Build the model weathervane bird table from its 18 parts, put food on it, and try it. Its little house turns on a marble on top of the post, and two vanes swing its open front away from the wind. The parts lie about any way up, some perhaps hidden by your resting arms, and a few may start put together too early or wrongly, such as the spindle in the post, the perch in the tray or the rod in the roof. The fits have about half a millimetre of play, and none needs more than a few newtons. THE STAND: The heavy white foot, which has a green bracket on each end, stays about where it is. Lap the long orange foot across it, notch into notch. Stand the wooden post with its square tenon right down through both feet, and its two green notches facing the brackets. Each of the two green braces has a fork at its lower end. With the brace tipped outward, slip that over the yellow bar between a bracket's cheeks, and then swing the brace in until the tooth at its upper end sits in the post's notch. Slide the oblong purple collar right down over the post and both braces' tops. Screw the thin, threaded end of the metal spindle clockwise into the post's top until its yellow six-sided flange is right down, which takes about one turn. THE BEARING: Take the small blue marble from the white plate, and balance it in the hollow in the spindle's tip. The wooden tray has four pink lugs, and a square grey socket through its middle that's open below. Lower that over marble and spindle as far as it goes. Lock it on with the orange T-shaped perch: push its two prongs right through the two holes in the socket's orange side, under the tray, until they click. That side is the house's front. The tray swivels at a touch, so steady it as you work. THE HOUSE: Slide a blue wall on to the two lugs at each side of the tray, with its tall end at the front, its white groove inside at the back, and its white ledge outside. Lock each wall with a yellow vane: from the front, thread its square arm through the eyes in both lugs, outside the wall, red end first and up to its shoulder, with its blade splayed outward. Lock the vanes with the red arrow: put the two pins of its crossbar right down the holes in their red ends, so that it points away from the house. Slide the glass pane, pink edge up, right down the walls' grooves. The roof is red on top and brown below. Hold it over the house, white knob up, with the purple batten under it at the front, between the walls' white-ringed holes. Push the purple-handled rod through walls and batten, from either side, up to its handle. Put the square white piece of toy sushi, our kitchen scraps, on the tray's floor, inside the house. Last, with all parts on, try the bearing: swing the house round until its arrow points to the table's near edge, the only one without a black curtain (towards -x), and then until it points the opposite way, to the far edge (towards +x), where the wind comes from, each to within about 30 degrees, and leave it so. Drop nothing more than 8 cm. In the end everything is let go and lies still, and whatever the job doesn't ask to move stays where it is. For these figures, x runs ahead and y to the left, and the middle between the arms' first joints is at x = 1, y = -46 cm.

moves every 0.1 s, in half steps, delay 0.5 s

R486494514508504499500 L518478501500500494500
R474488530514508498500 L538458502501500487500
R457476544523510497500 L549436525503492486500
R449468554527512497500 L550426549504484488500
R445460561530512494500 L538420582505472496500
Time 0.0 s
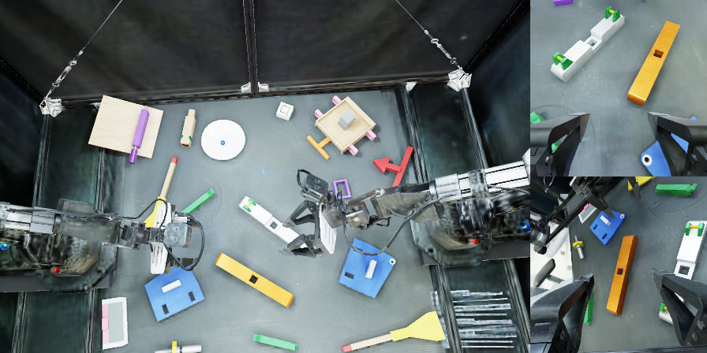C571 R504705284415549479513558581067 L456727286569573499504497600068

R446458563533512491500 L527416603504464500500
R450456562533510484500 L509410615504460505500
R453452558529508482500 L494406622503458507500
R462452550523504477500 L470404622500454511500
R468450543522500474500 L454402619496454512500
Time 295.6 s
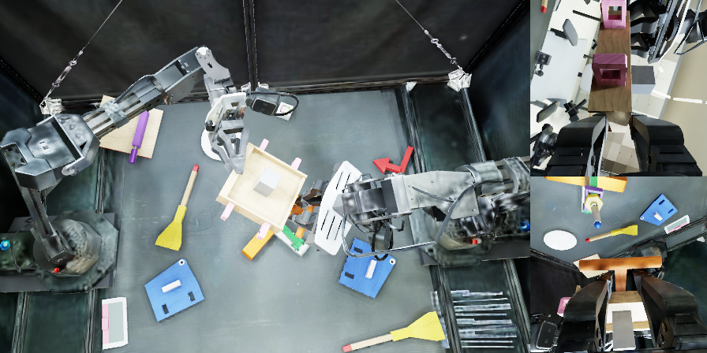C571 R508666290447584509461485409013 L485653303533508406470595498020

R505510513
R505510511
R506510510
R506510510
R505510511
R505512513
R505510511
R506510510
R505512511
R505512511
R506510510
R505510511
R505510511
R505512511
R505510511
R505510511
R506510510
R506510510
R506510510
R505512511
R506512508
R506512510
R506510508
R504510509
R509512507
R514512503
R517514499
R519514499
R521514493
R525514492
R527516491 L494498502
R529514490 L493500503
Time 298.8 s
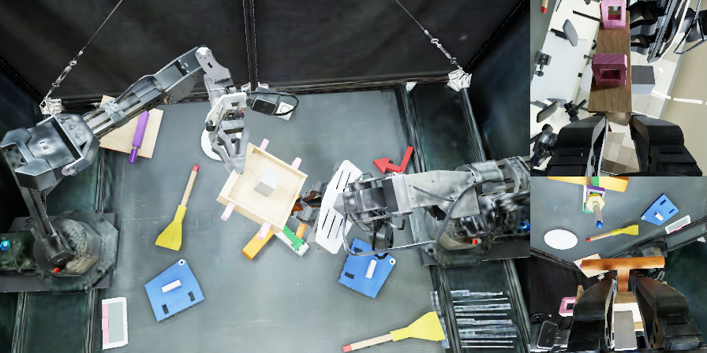C571 R509667291446584510461485409012 L485653303534508406470595498020

R525516492 L495500504
R520514496
R520514496
R521514493
R520514496
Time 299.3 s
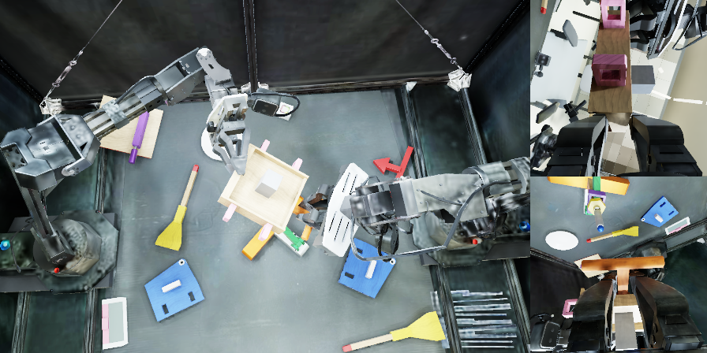C571 R512668289446584510461485409012 L485653302533508406470595497020

R520512496
R519508494
R519506494
R514504497
R509504501
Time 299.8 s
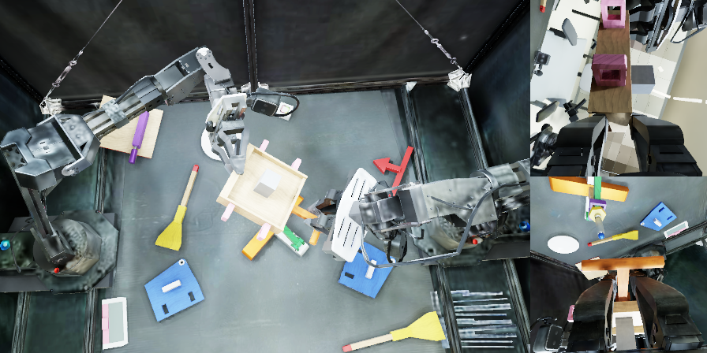C571 R516669287448585510460486409012 L485653302533508406471596497020

R505504502
R505504502
R505504502
R505502502
R505502502
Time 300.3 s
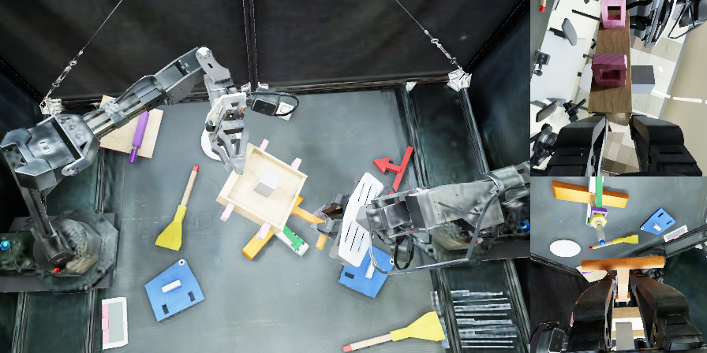C571 R518670286448585510460486409012 L485653302533508406471596497020

R505504502
R505504502
R505504502
R503504501
R503502501
R503502501
R505502502
R503502501
R503504501
R503502501
R504502500
R503502501
R503504501
R505502502
R503502501
R503502501
R503502501
R503504501
R517506495
R530510488
R545514479498502501490
R557518475498504501490
R546522485490526502490
R529522497482546503490
R511524511474562506490
R504524516473568507490
R502522516471570510490
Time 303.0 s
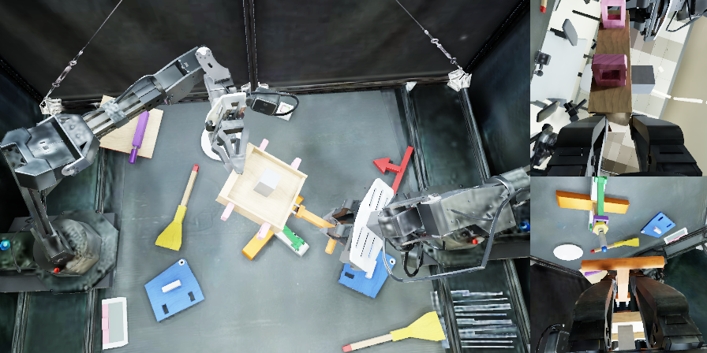C571 R525672283448585510458484411012 L485653303533508406470596498020

R501526513472570511490
R503526512473570513490
R500526511473568513490
R500524511472568516490
R501522508471568518490
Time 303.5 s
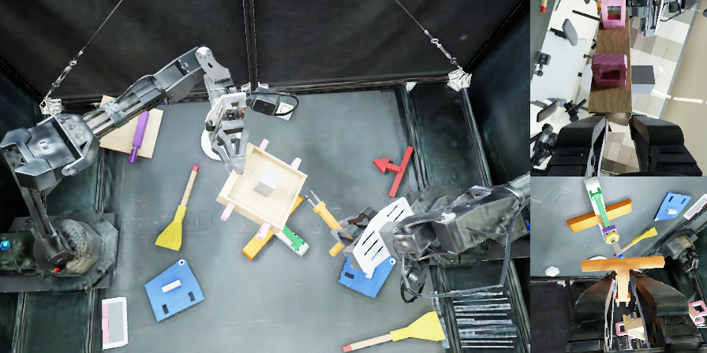C571 R529675284448584517424464445012 L485653303533508406470596498020

R501522508472568522490
R500520506473566524490
R499518507471564525490
R499518507470564527490
R497518508471564529490 L502512499500500496490
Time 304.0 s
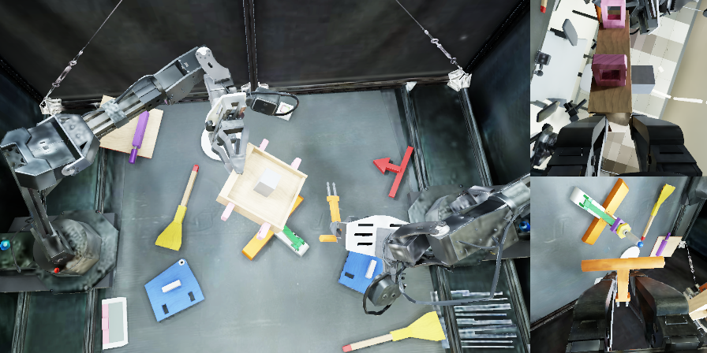C571 R529679286448582526416446504012 L485653303533508406470595498020

R497516503471562529490 L505526502501500491490
R497514503472558531490 L510550503501500487490
R497512503472556531490 L513566501499500483490
R494512502477548527490 L514582503498502479490
R495510504480542525490 L516592502497502477490
